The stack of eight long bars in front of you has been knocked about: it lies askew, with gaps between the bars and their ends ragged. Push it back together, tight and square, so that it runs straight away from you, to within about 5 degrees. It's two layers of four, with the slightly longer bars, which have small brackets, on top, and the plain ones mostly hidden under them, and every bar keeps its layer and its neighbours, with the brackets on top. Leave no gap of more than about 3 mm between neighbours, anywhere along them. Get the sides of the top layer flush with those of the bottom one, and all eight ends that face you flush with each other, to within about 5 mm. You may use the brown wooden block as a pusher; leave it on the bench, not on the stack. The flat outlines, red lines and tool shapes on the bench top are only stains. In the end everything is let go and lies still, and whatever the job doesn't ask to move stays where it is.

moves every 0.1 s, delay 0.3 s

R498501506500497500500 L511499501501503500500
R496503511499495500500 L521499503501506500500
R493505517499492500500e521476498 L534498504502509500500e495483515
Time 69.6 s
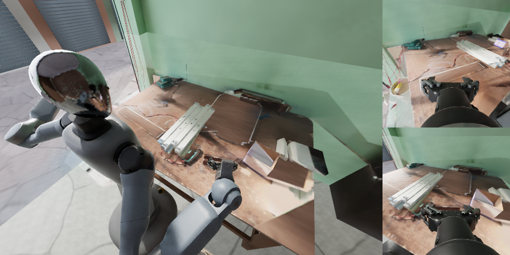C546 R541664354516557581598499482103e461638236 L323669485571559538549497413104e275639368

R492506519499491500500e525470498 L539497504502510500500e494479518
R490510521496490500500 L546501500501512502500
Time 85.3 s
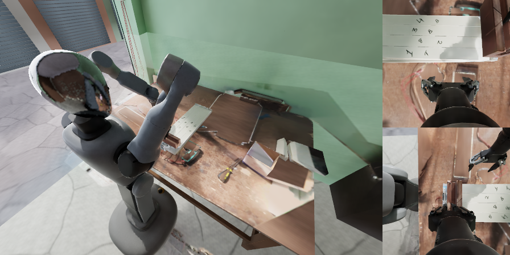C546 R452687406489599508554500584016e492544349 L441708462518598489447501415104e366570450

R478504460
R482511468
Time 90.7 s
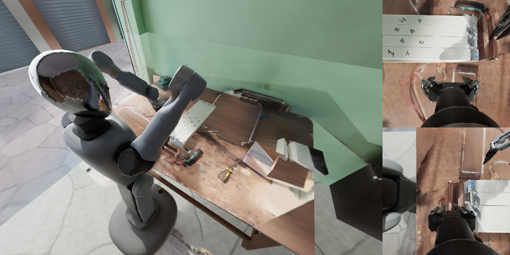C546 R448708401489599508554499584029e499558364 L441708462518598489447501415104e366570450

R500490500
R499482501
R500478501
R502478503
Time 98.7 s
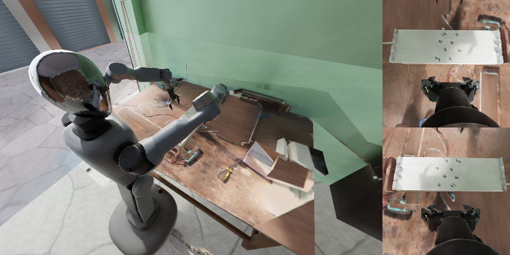C546 R531688457482598512553499585103e516587367 L464689499519598489447500415104e381589455

hold
hold
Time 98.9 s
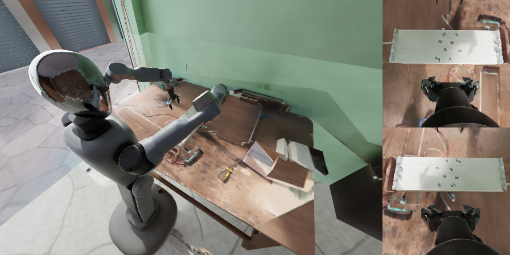C546 R531688457482598512553499585103e516587367 L464689499519598489447500415104e381589455

hold
hold
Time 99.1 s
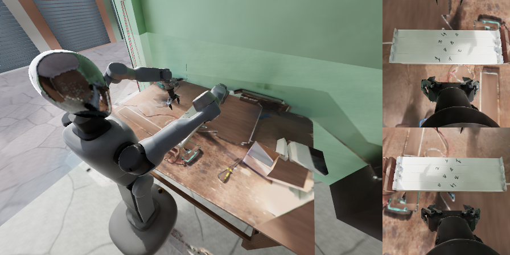C546 R531688457482598512553499585103e516587367 L464689499519598489447500415104e381589455

hold
hold
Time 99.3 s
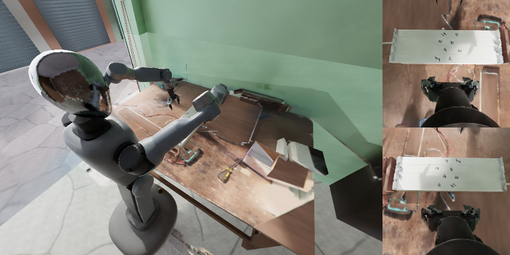C546 R531688457482598512553499585103e516587367 L464689499519598489447500415104e381589455

hold
hold
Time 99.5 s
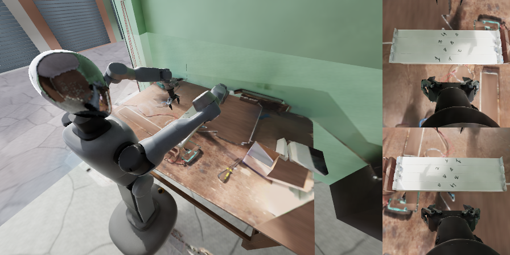C546 R531688457482598512553499585103e516587367 L464689499519598489447500415104e381589455

done
